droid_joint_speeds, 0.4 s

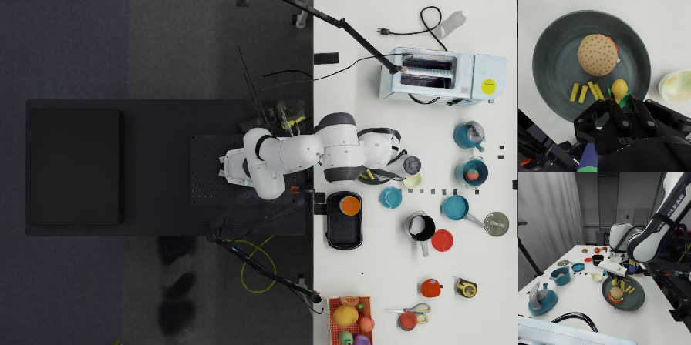R joints 15 28 -14 -129 15 157 106, 531 -13 43, -1 -1 -100, 89 -46 0, 31. Camera -50 -53 1992, 2 1 -100, 100 -1 2

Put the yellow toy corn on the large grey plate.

[0.02, 0.00, -0.02, 0.00, 0.02, 0.00, -0.02, 1.00]
